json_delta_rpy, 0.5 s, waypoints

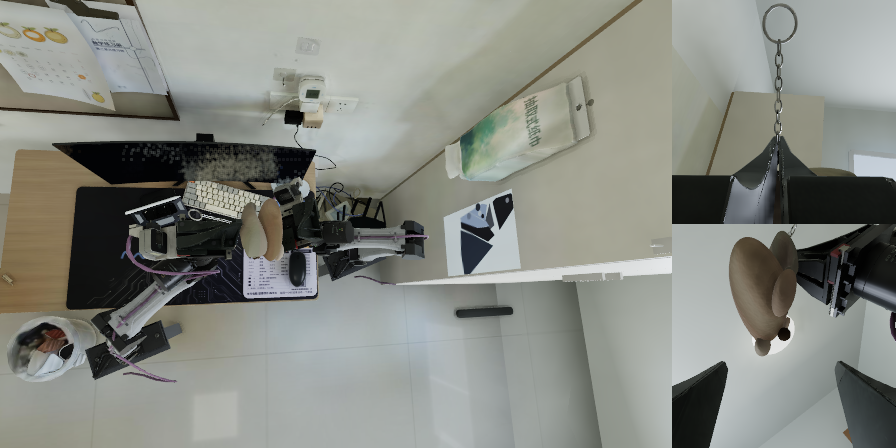R 92 -101 572, 22 51 83, 10 83 -54, 81. L 127 -16 703, 6 -25 97, -95 27 13, 1. Camera -3 -4 1347, 10 -27 -96, -37 -90 21

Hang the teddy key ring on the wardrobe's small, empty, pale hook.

{"right": {"position": {"x": -1.9, "y": -3.9, "z": 7.1}, "rotation": {"roll": 1.1, "pitch": -0.3, "yaw": 0.2}, "grip": 0.92}, "left": {"position": {"x": 0.1, "y": 1.5, "z": 1.5}, "rotation": {"roll": -0.3, "pitch": 0.1, "yaw": 0.1}, "grip": 0.00}}
